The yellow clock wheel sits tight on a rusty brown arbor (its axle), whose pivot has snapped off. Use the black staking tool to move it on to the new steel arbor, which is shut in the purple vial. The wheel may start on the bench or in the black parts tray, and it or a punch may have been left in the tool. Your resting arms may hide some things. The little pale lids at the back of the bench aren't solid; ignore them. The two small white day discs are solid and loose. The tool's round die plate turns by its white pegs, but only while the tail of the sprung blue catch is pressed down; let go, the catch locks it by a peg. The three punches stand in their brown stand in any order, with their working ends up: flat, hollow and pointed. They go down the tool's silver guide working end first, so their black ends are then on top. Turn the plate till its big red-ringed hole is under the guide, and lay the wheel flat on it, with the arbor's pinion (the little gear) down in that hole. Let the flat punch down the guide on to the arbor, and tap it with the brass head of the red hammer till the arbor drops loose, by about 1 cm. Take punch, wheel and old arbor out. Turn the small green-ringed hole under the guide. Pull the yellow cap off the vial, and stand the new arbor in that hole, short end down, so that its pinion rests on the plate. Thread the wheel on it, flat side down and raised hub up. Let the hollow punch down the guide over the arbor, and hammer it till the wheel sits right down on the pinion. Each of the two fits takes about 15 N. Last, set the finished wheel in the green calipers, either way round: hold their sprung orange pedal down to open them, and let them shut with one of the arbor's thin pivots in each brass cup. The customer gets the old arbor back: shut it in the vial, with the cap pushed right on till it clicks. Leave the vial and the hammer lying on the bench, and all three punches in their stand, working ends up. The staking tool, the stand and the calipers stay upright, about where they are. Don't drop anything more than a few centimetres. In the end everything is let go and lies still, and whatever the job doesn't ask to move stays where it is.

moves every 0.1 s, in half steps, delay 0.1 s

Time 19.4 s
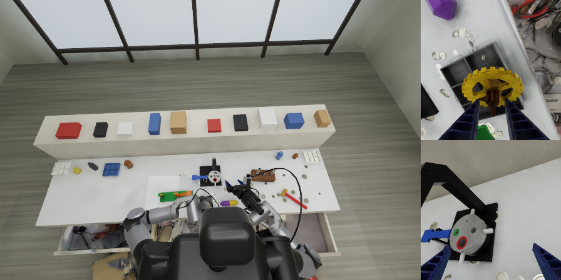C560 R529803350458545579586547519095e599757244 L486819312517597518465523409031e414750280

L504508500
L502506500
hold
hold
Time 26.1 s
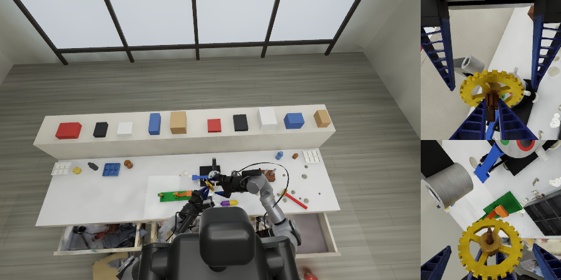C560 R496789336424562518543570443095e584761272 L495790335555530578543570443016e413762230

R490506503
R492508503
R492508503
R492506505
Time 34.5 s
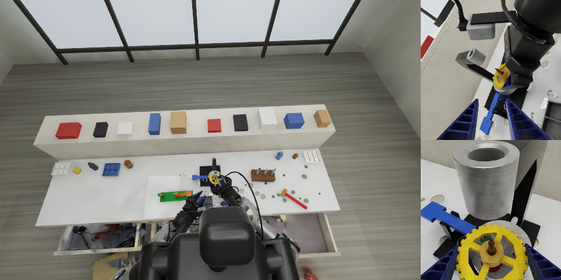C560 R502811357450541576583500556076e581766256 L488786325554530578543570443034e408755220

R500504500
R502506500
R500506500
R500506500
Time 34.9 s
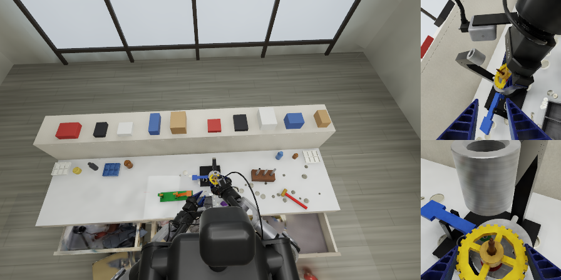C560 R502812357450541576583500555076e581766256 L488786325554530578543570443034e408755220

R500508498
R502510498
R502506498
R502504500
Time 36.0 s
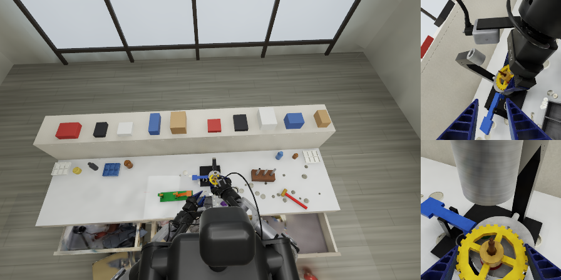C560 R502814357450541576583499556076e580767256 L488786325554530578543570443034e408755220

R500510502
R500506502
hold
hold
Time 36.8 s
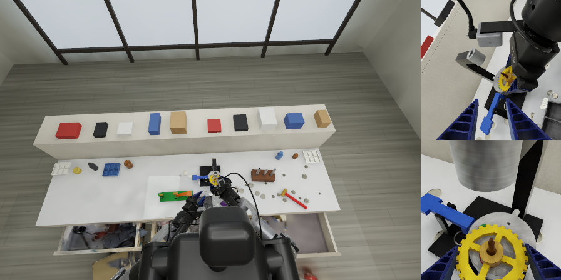C560 R502815357450542576583499555082e579767256 L488786325554530578543570443034e408755220

hold
hold
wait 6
R516488477
R531476454
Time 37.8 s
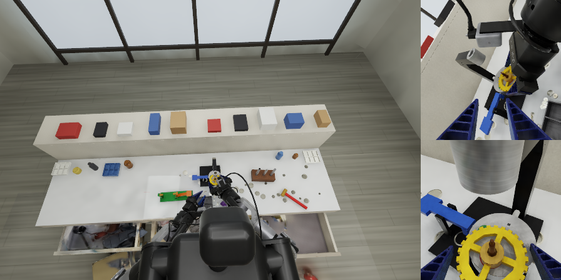C560 R502814356450541576583499555089e580767255 L488786325554530578543570443034e408755220

R538478446
R552482468504502500492
R569488487506504502492
R571494493506504502495
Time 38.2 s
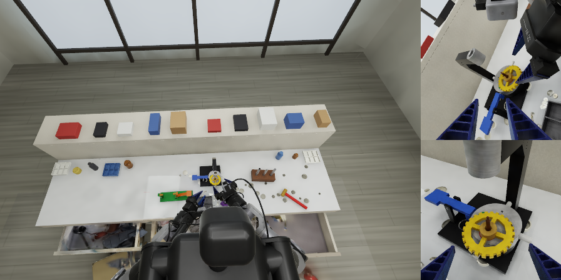C560 R511810349450540577583499555084e588764246 L488786325554530578543570443034e408755220

R568498499506506502488
R572502503506508502488
R578504505508508503494
R550506501
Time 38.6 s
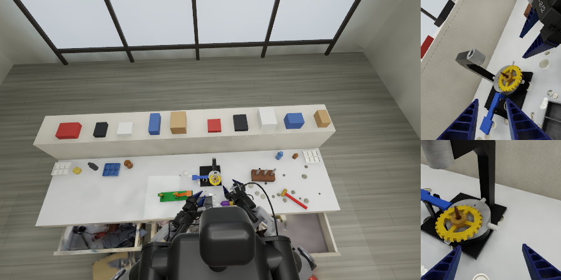C560 R524809349452534581586498552071e594760240 L488786325554530578543570443034e408755220

R550508501502506500490
R564502502506508502490
R580506504506510500494
R550506501
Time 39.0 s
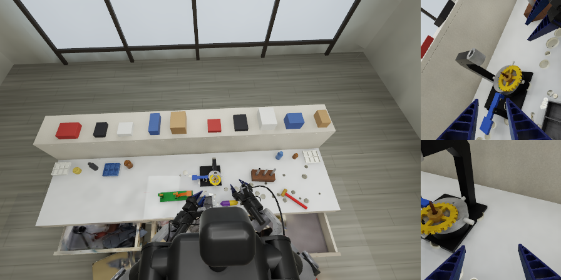C560 R536809350455530584588498548062e595759236 L488786325554530578543570443034e408755220

R550506501502506500489
R564504500506508504490
R580508502506512502494
R550506499502508502500
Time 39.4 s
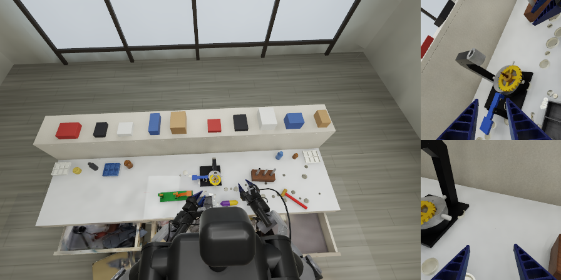C560 R548809350459526588590497543052e596757233 L488786325554530578543570443034e408755220

R548506501502508502490
R564504502504510502490
R578508501504514502495
R548506499504508502500
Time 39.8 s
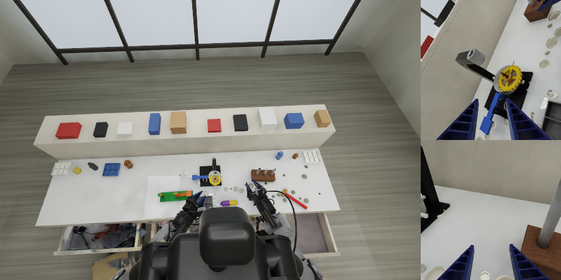C560 R559810351465523591593497537042e596757230 L488786325554530578543570443034e408755220

R548508499504508502490
R564506500504512502490
R578510501504516502494
R548506499502510502500
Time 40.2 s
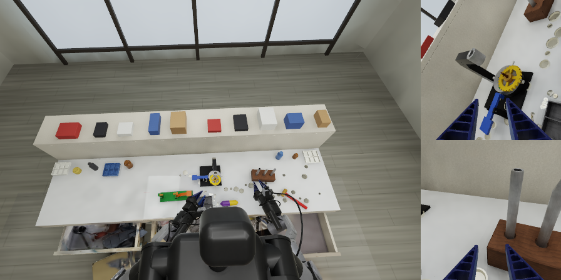C560 R571810352471519594595498530033e595757229 L488786325554530578543570443034e408755220

R548508501502510502500
R564508502504512502500
R572510505506514502500
R548504503504510502500
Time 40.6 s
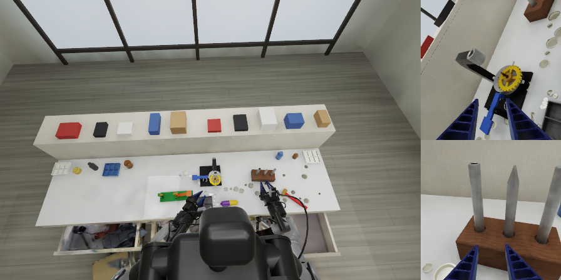C560 R582812352478516596598499522032e594758229 L488786325554530578543570443034e408755220

R538504503502508500500
R538504503502508500500
R538506503502510502500
R530504504502508502500
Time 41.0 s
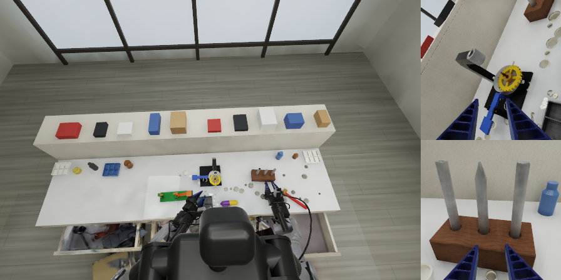C560 R590813353484514598599499516032e593759230 L488786325554530578543570443034e408755220

R524502504
R520500501502504500500
R518500501
R514502501502504500500
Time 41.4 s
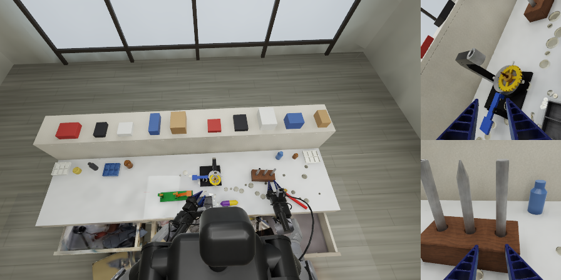C560 R594814353488513598599500513032e592760232 L488786325554530578543570443034e408755220

R516500501
R514500501502504500500
R516500501
R508500501
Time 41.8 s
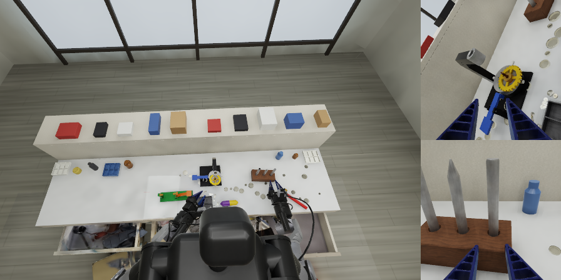C560 R597814354490512599599499510032e591760232 L488786325554530578543570443034e408755220

R506500500
R504498500
R504498500
R504498500
R504498500
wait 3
R499504520500500500494
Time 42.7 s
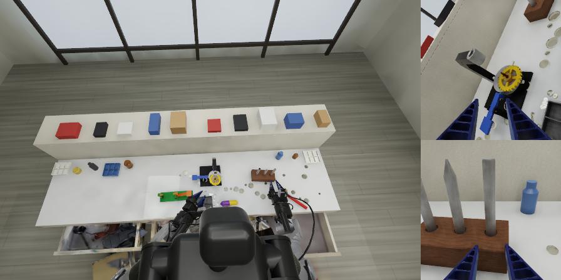C560 R598814354490512599600499510032e591760233 L488786325554530578543570443034e408755220

R496506536500500500494
R491506537
R494510528
R495508516
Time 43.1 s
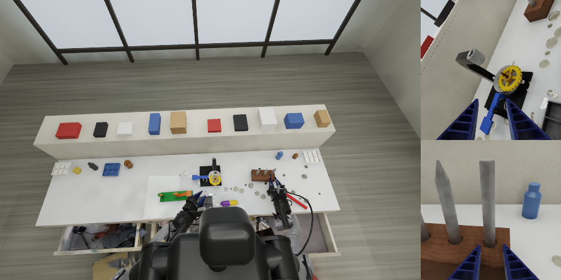C560 R597815360490512599600499510027e591762238 L488786325554530578543570443034e408755220

R495506514
R495506514
R495506514
R495506512
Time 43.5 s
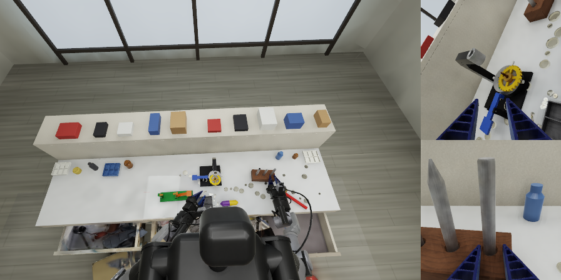C560 R597815363490512599600499510027e591762242 L488786325554530578543570443034e408755220

R493504512
R493506510
R495506510
R495504508
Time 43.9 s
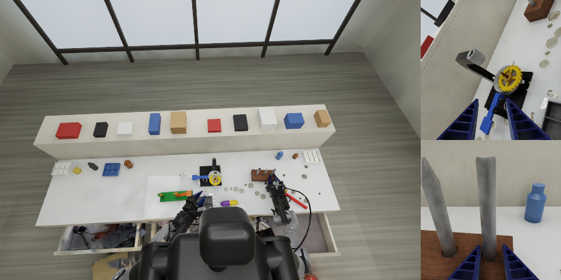C560 R597816365490512599600500510027e590763244 L488786325554530578543570443034e408755220

R496502504
R496504500
R496504498
R496504500
R496502500
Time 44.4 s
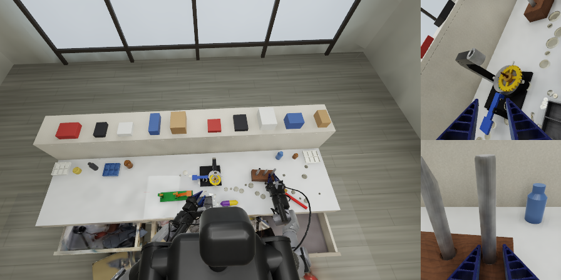C560 R597816366491512599600500510027e590763245 L488786325554530578543570443034e408755220

hold
hold
R500502498500500500473
R500502498500500500473
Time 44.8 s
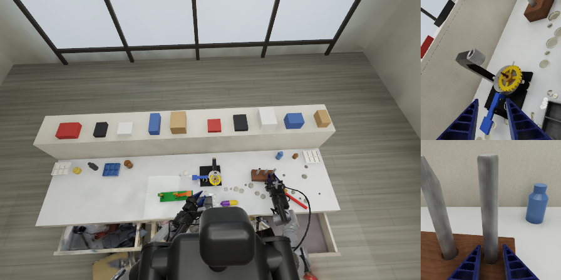C560 R596816366490512599600500510020e590763245 L488786325554530578543570443034e408755220

R500502500500500500486
R500502500500500500486
R500502500498500500486
hold
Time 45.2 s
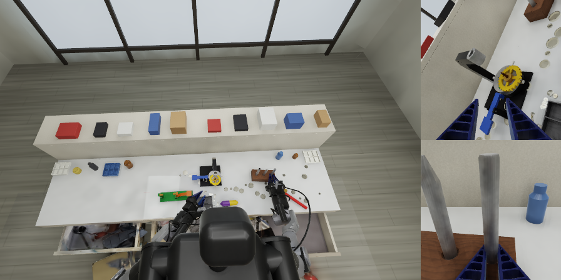C560 R596816366490512599600500510014e590763245 L488786325554530578543570443034e408755220

hold
hold
hold
R500470498 L496498506490498493500
R500440498 L493494512483498485500
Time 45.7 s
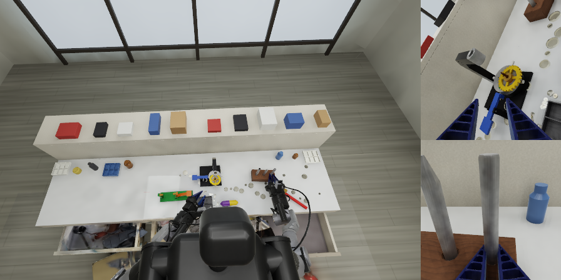C560 R596816366490513599600500510014e591762244 L488786325555531578545568442034e407755220

R500432502 L495486514487498487500
R498444500501498510490 L495490518483496485500
R498450496499494520490 L496490522477496478500
R497466492496490528490 L492488526477496478500
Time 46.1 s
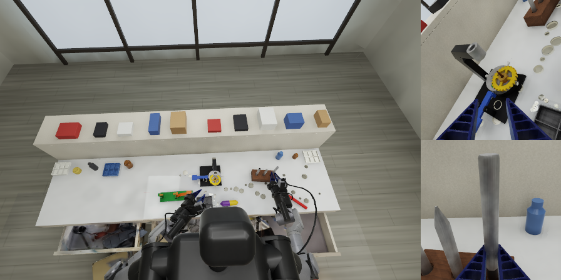C560 R596805365489513598599505511014e597758238 L487786328557535575554553434034e403753227

R495482490494488534490 L492490526477496478500
R493488489492488534490 L492494526477496478500
R495488490490490533490 L492496524477496478500
R491484491490488533490 L494494522479496479500
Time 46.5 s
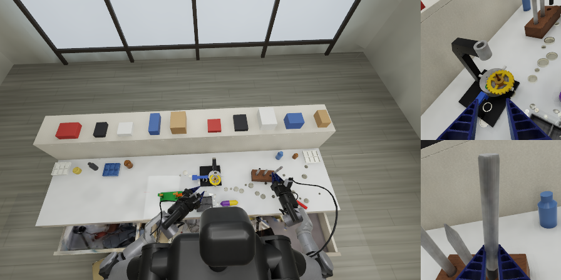C560 R595801363478515596594530517014e607749240 L485785332561538569563529428034e397750236

R488482493490488533490 L492494522480496477500
R488482495488490533490 L493494518480496475500
R486482493488490533490 L491496513480496477500
R486480495488490531490 L495498508489498487500
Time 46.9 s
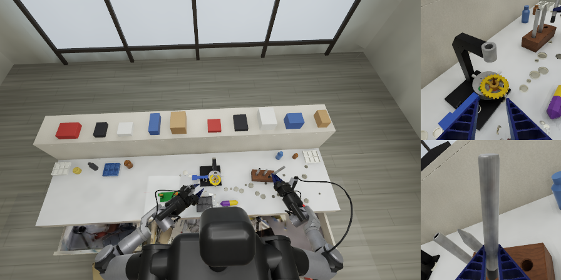C560 R593799360466517593581556519014e614741244 L484784335566537565569504427034e393746242

R484482495486490531490 L500500504
R482478495486490533490
R480478495484490533490
R480478497484490531490
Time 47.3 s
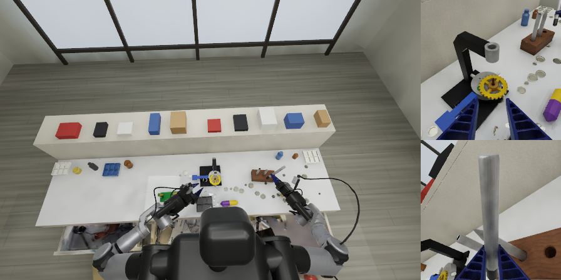C560 R590796358456518588563576516014e618734249 L484784336567537564569500428034e392744244

R478476498484492531490
R476476498482492531490
R474474498482492531490
R472472500482492531490
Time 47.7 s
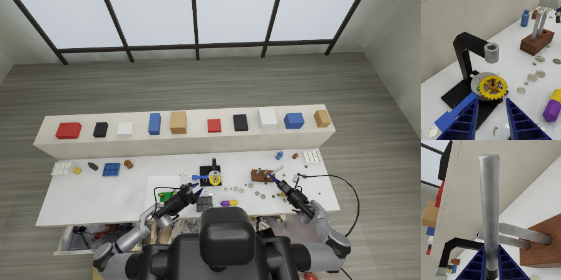C560 R586792356446519582542590507014e620730254 L484783336567537564569500428034e392744244

R470472500482492531490
R468470500482492531490
R466470500480492529490
R464468501480492529490
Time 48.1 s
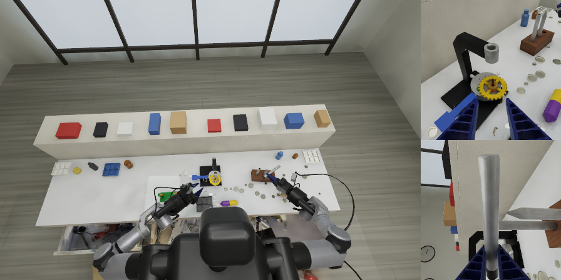C560 R579787355438518576520598493014e621727258 L484783336567537564569500428034e392744244

R460466501480492531490
R456468501480492531490
R456466501478492529490
R452464503478494529490
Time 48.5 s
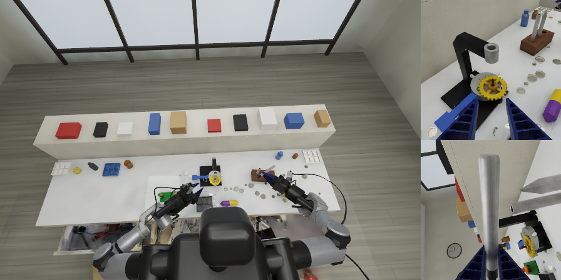C560 R572782355430516570499597476014e621725262 L484783336567537564569500428034e392744244

R450462503478494529490
R446464502476492528490
R446464504478492529490
R444464504478494529490
